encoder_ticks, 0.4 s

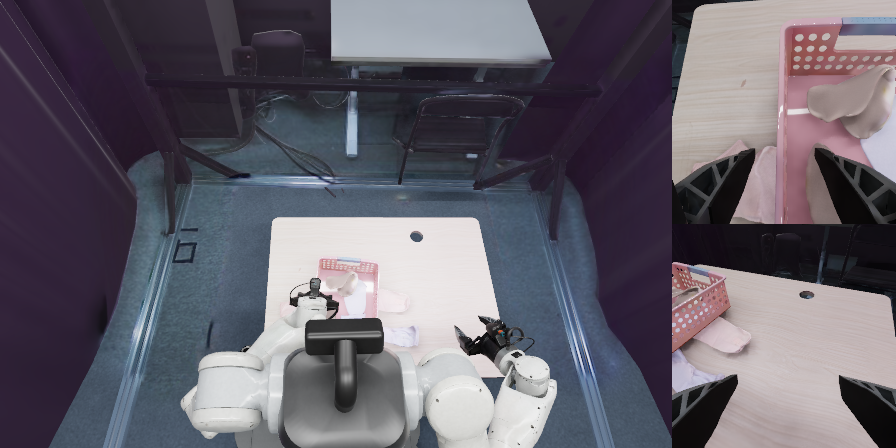R joints -131 -75 135 -105 8 9 59, 246 -402 160, 75 32 -58, 39 -92 -1, 80. L joints 89 -67 -44 -108 -62 39 62, 358 60 100, 55 -4 -83, -9 -100 -1, 49. Camera -119 32 1367, 51 -3 -86, -1 -100 3
553,1192,3587,858,2139,2148,2720,80,3056,1283,1548,816,1348,2493,2753,49

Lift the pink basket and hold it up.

553,1192,3587,858,2139,2148,2720,80,3039,1283,1567,842,1348,2474,2752,34
